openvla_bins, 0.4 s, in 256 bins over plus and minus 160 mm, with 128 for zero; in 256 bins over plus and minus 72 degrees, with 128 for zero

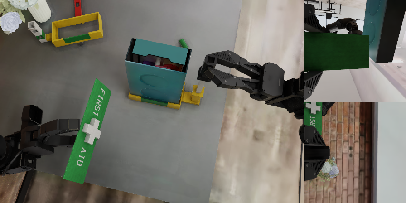R 139 -86 702, -94 -28 -18, 22 -93 29, 27. L -153 68 724, 94 -22 -26, -33 -38 -87, 80. Camera 901, 0 -31 -95

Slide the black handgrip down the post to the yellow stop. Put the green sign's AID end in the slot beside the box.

128 143 173 128 128 128 32 128 128 128 128 128 128 159
